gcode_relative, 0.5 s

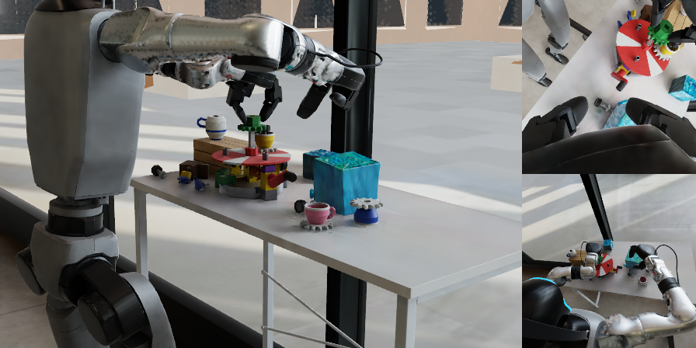R 322 -171 199, -5 64 -77, 86 42 29, 40, tips -27 53 126, -27 101 119, -53 38 50. L 371 33 151, 5 9 -100, 97 -23 2, 31, tips 22 64 122, 24 100 125, 50 39 48. Camera -589 -1060 372, 65 72 -22, 74 -67 1

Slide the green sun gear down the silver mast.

T1 G91 G1 X0.0 Y0.0 Z0.0 A0.0 B0.0 C0.0 S46.0
T2 G91 G1 X1.0 Y1.5 Z-13.1 A0.3 B-0.3 C-1.6 S0.0
